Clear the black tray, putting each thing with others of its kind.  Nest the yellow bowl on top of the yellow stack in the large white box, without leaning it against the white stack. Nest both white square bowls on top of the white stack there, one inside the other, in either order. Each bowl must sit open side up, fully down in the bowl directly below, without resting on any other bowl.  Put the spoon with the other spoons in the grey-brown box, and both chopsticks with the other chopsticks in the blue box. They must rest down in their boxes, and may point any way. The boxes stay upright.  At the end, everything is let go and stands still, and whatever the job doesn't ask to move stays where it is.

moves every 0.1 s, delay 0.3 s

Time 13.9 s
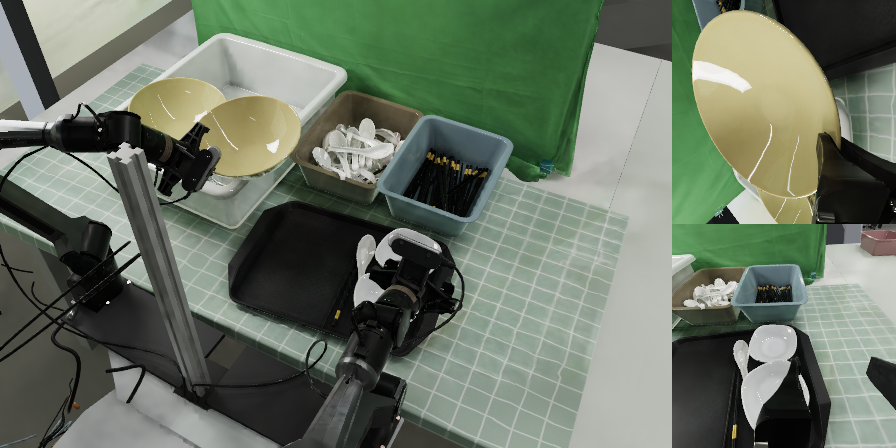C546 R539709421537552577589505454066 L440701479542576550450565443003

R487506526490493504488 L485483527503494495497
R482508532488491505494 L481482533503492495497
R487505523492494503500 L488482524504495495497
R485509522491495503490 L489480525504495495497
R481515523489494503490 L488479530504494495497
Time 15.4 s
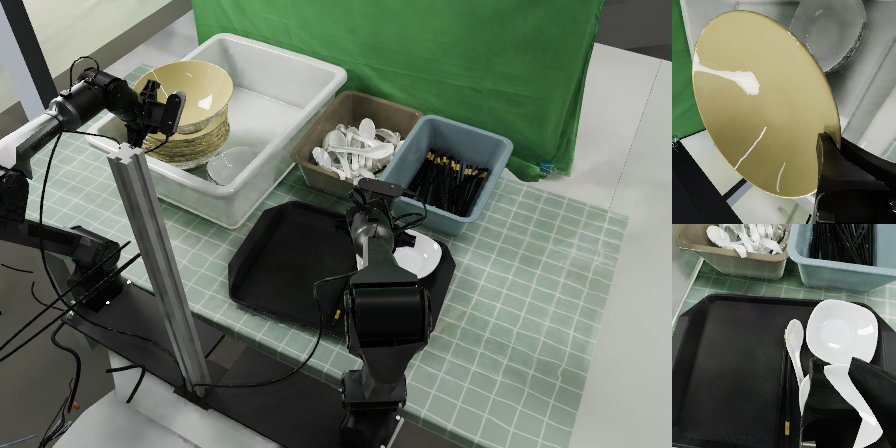C546 R521721449511583555596504474032 L412701510518580557475560424003

R495516506493500499500 L496486522506498497497
R497510504495499499500 L499483518507499497497
R499508503495500499500 L501484516507500497497
R500508503496500499500 L501485515506500498497
R499510502496500499500 L501487515506500498497
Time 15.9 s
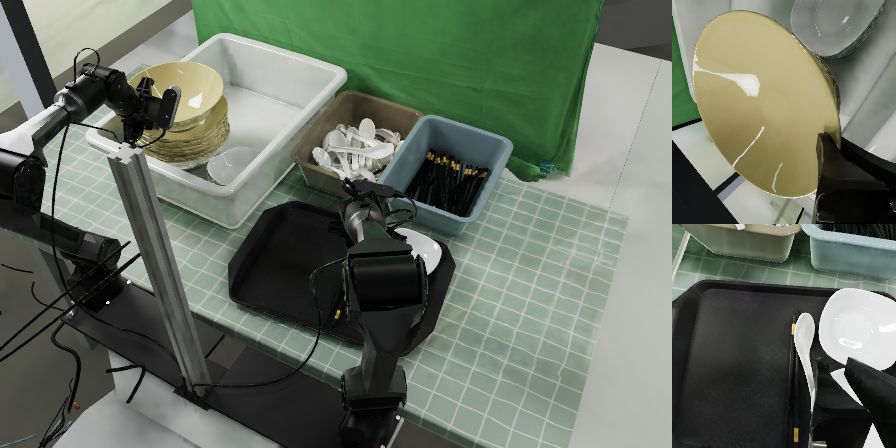C546 R518729452510588546596502473026 L407704516513582555480557420003

R499510502496500499500 L501487515506500498497
R499509503496501499500 L501487515506500498497
R500507503496500499500 L501487514506501498497
R501505502497500499500 L503486512506501498497
R501503501 L504484511507501498497
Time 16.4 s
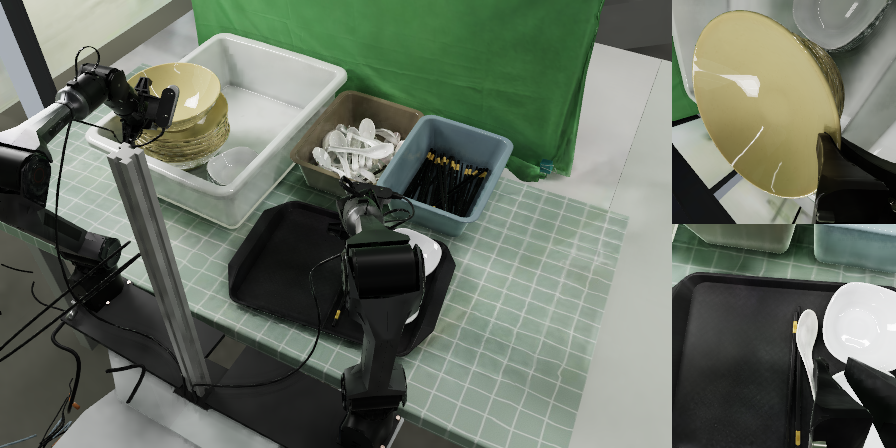C546 R517732453511590542596501473026 L405706518512583555481556419003

R500503500 L505483511507501497497
R500502500 L505483510507501497497
R501502500 L504484510507501498497
L504485509506501498497
L503488506505501499497
